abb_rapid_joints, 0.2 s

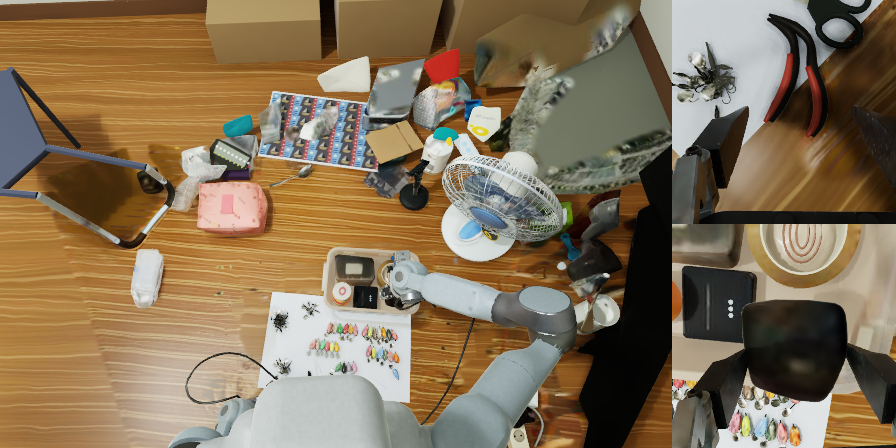R joints 4 44 -79 89 129 -26 45, 431 -229 126, 11 0 -99, 1 -100 0, 68. L joints 105 -78 -24 -110 40 27 44, 161 116 64, 24 -33 -91, -81 -58 -1, 70. Camera 41 -17 1574, 41 -2 -91, -6 -100 0
T_ROB_R: MoveAbsJ [3.9,44.5,-78.9,89.4,129.5,-25.5,45.4], vmax, fine, tool0;
T_ROB_R: g_MoveTo 68.2;
T_ROB_L: MoveAbsJ [104.7,-78.2,-23.6,-109.8,39.6,26.5,43.8], vmax, fine, tool0;
T_ROB_L: g_MoveTo 70.3;

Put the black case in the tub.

T_ROB_R: MoveAbsJ [4.5,44.8,-79.6,89.1,130.1,-25.2,45.4], vmax, fine, tool0;
T_ROB_R: g_MoveTo 27.4;
T_ROB_L: MoveAbsJ [105.0,-77.9,-23.5,-109.4,39.4,26.3,43.5], vmax, fine, tool0;
T_ROB_L: g_MoveTo 70.5;
